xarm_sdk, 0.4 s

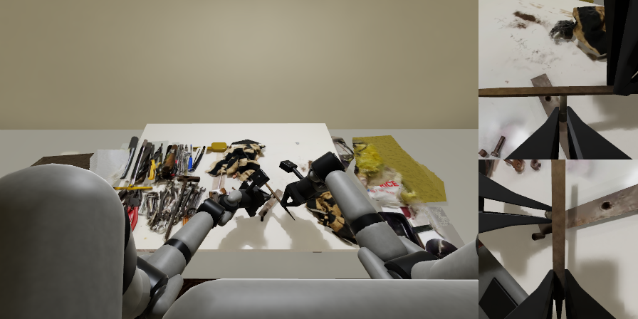R 505 -83 83, 4 52 -85, 56 -72 -41, 9. L 536 -29 73, 41 -77 -49, -88 -47 1, 7. Base. Camera 64 61 738, 70 1 -71, 1 -100 0
right.set_servo_cartesian([504.8, -82.7, 82.9, -154.3, -18.6, 29.0])
right.set_gripper_position(88)
left.set_servo_cartesian([536.3, -28.5, 72.6, 179.4, -60.5, -61.2])
left.set_gripper_position(63)
base.move(0.0, 0.0, 0.0)

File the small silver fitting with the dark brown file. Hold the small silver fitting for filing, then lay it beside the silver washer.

right.set_servo_cartesian([499.9, -101.4, 89.7, -157.3, -16.6, 26.7])
right.set_gripper_position(0)
left.set_servo_cartesian([539.4, -25.1, 79.7, 177.3, -57.1, -55.3])
left.set_gripper_position(0)
